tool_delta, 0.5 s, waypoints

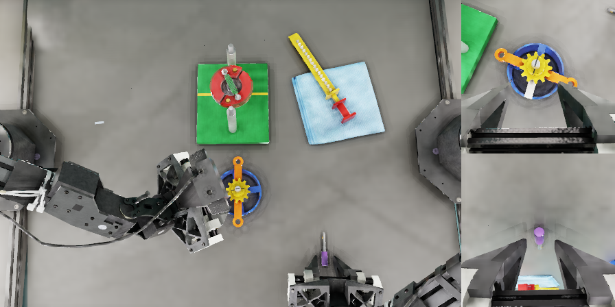R 157 780 -57, 4 87 49, -100 3 2, 26. L -37 694 67, 59 77 24, 39 -1 -92, 48. Camera 805, -3 98 20, 100 3 0

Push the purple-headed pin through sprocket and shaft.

R499500510502498500499 L500500500500500500501
